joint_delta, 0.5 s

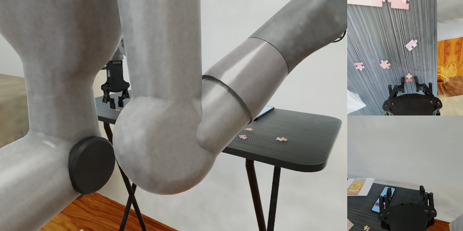R joints -5 8 34 -127 -2 49 52, 459 -315 232, 92 28 -26, 29 -96 -2, 70. L joints -92 53 116 -116 -20 50 -53, 318 202 24, 0 0 -100, -99 12 0, 23. Camera -292 -451 238, 78 56 -28, 58 -82 0

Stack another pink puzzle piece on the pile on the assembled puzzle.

L515497501510502497510499
